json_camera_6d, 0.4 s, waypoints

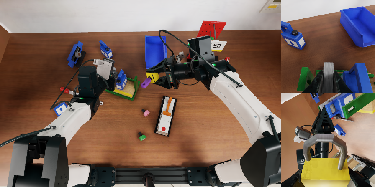R 44 -66 622, -89 8 45, 33 78 53, 44. L -125 -96 748, 31 -56 77, 93 33 -14, 12. Camera 790, -1 -37 -93
{"right": {"position": [0.044, -0.066, 0.622], "rotation": [0.307, -0.617, 0.725, 0.332, 0.783, 0.526], "gripper": 0.044}, "left": {"position": [-0.125, -0.096, 0.748], "rotation": [0.171, -0.760, -0.627, 0.935, 0.326, -0.141], "gripper": 0.012}}

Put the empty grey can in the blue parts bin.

{"right": {"position": [0.043, -0.066, 0.622], "rotation": [0.307, -0.616, 0.725, 0.333, 0.783, 0.525], "gripper": 0.030}, "left": {"position": [-0.128, -0.120, 0.686], "rotation": [0.167, -0.738, -0.654, 0.935, 0.329, -0.133], "gripper": 0.000}}
